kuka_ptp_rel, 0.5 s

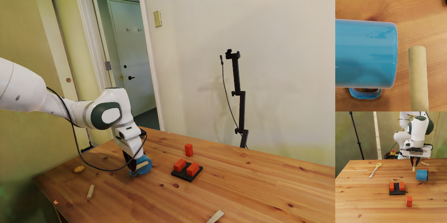R joints 0 -8 1 -132 -2 125 64, 492 7 83, 0 0 -100, -28 -96 0, 17. Camera 90 -547 506, 75 60 -29, 59 -80 -13

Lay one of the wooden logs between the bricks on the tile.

PTP_REL {A1 -4.72, A2 9.57, A3 -3.02, A4 14.98, A5 0.08, A6 -5.28, A7 -15.10}
GRIP(2.3)
